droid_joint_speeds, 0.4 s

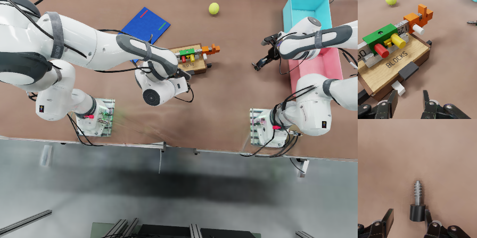R joints -91 21 83 -162 -18 155 -23, 333 -458 40, -11 27 -96, 54 -79 -28, 48. L joints -92 4 14 -142 81 153 -122, 167 4 141, 58 -34 -74, -50 -87 0, 40. Camera -246 9 1035, 22 1 -98, 6 -100 0

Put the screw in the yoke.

[0.27, 0.00, -0.26, 0.01, -0.01, 0.08, 0.01, 0.44, 0.00, 0.00, 0.00, 0.00, 0.00, 0.00, 0.00, 0.53]
